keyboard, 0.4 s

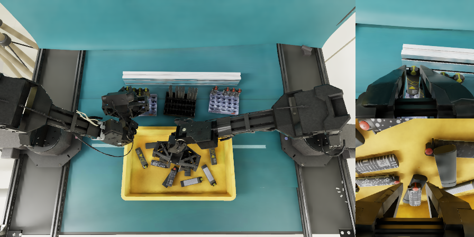R -2 779 57, -11 94 -32, 94 0 -33, 31. L -174 714 325, -8 31 95, 100 -2 10, 18. Camera 806, 1 96 29, 100 -1 0

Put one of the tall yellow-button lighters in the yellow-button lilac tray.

R> a1 f2 L> d1 s1 z14
